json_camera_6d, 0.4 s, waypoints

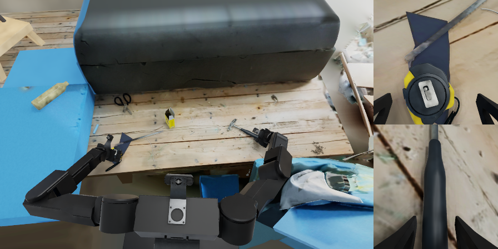R 440 75 1444, -34 -7 94, 50 -86 12, 44. L -420 157 1329, 21 1 98, 94 29 -20, 98. Camera 1265, 0 -55 -83
{"right": {"position": [0.440, 0.075, 1.444], "rotation": [-0.793, -0.513, -0.328, 0.505, -0.855, 0.117], "gripper": 0.044}, "left": {"position": [-0.420, 0.157, 1.329], "rotation": [0.281, -0.958, -0.052, 0.936, 0.286, -0.205], "gripper": 0.098}}

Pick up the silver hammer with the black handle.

{"right": {"position": [0.439, 0.077, 1.446], "rotation": [-0.799, -0.507, -0.324, 0.494, -0.860, 0.127], "gripper": 0.044}, "left": {"position": [-0.427, 0.154, 1.317], "rotation": [0.287, -0.957, -0.044, 0.937, 0.290, -0.196], "gripper": 0.100}}
